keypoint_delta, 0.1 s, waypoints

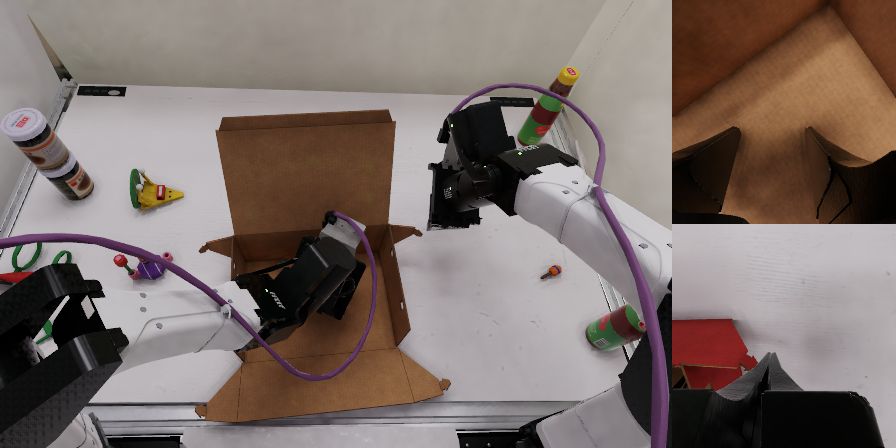R 187 603 362, -16 89 43, 99 17 2, 0. L 16 681 282, 36 68 64, 87 0 -49, 57. Camera 702, 3 86 51, 100 -4 0

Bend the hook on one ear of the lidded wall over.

R491512491496500499496500500 L492512495490513489499512486
